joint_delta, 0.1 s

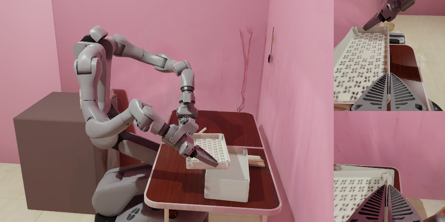R joints -80 -18 32 -116 -21 -66 56, 595 -493 162, 82 3 -57, 4 -100 0, 4. L joints 20 21 73 -96 -46 51 -29, 468 -243 155, 3 -71 -71, -100 -4 0, 4. Camera 530 -1766 849, -10 93 -34, 99 10 0

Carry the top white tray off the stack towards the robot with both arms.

R411538531381496467514496 L540561478368464547556496
